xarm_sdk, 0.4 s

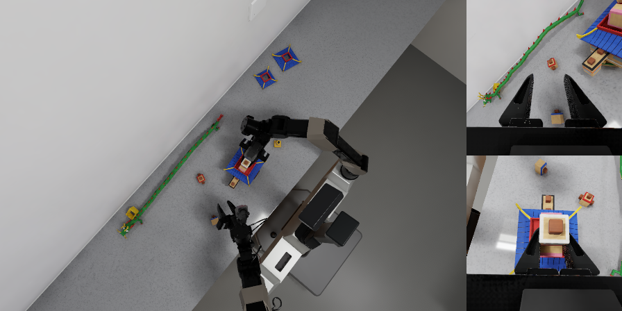R 364 -13 173, -10 76 -64, 99 14 2, 31. L 317 176 212, 86 -26 -43, -47 -74 -49, 45. Camera 294 142 1303, 11 -12 -99, -75 -67 0
right.set_servo_cartesian([364.0, -12.8, 172.9, 178.5, -50.2, 99.3])
right.set_gripper_position(265)
left.set_servo_cartesian([316.9, 176.3, 212.1, -131.3, -49.1, -73.0])
left.set_gripper_position(385)

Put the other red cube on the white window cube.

right.set_servo_cartesian([364.4, -13.7, 165.8, 180.1, -49.2, 98.0])
right.set_gripper_position(173)
left.set_servo_cartesian([317.0, 176.4, 212.1, -131.3, -49.0, -73.0])
left.set_gripper_position(392)
